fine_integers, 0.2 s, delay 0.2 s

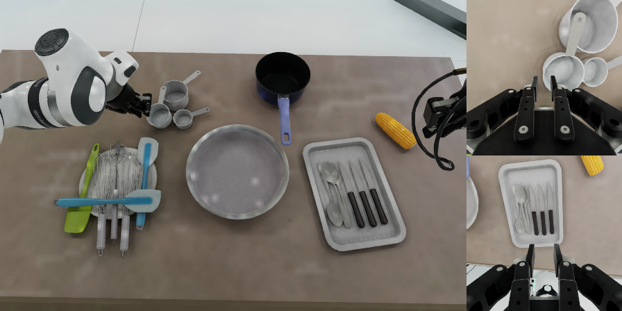R 440 -375 316, 2 5 -100, 8 -100 -5, 27. L 637 272 64, 21 -20 -96, 1 -98 20, 23. Camera 143 -4 790, 45 1 -89, 3 -100 0
44048,-37460,31598,-30892,-1193,-337,2743,63700,27230,6430,29212,474,3066,2263

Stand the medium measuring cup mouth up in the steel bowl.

44934,-38572,31366,-31358,-1079,0,2738,63746,27378,6458,29197,478,3054,2317
